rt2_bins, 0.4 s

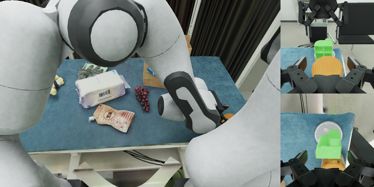R 304 -528 95, 0 26 -97, -100 -6 -1, 85. L 279 -415 93, 10 -93 -35, -99 -11 0, 85. Camera -132 -22 692, 67 -3 -75, -2 -100 2

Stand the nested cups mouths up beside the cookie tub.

0 129 127 145 128 128 128 1 129 140 165 128 128 128 0
